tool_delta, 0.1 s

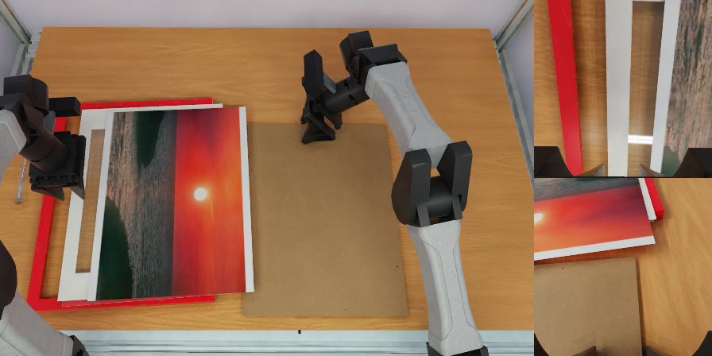R 99 827 476, -76 65 -8, 2 13 99, 55. L -360 779 302, 0 100 9, 100 -1 6, 36. Camera 843, 1 92 40, 100 -2 0

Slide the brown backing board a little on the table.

R496500506500500499496 L500500500500500500499
